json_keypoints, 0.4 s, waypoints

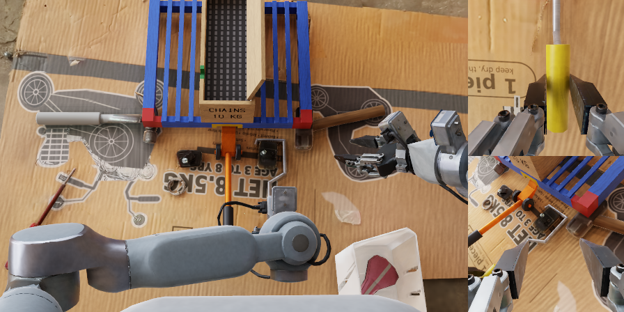R 380 -204 185, 30 64 -71, 68 -66 -32, 50. L 233 -67 47, 13 3 -99, -2 -100 -3, 20. Camera 107 12 1219, 25 0 -97, -1 -100 0
{"right": {"points": [344.4, -281.5, 269.8, 356.4, -181.2, 196.1, 403.7, -227.8, 173.7]}, "left": {"points": [217.0, -70.2, 166.2, 232.3, -86.6, 46.6, 233.0, -46.6, 47.9]}}

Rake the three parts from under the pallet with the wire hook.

{"right": {"points": [344.2, -281.5, 269.6, 356.1, -181.1, 196.0, 403.6, -227.9, 173.5]}, "left": {"points": [201.9, -71.7, 170.0, 217.0, -78.3, 50.7, 217.5, -58.3, 51.3]}}
